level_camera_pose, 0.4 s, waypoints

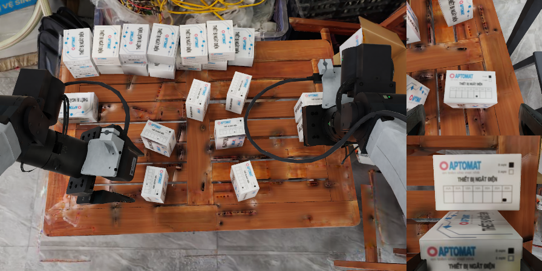R 215 633 236, -2 95 31, 100 0 5, 50. L -120 597 136, 72 69 -11, -13 -2 -99, 77. Camera 703, 0 95 33, 100 0 0
R554658309498595531600500505050 L470649284572569489487498401077

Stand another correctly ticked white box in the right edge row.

R554659314499594533600500502008 L473656283572569487485497401077
